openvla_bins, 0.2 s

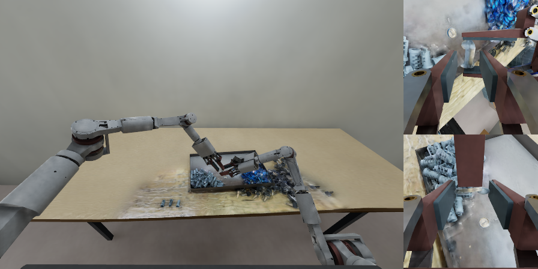R 116 194 741, -71 39 58, 32 -56 77, 38. L 96 179 736, 58 75 31, 75 -35 -56, 26. Base. Head 0 36. Camera 679, 0 -81 -59

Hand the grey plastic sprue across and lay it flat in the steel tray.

132 132 132 128 125 126 90 125 124 126 128 128 128 89 128 128 128 128 128
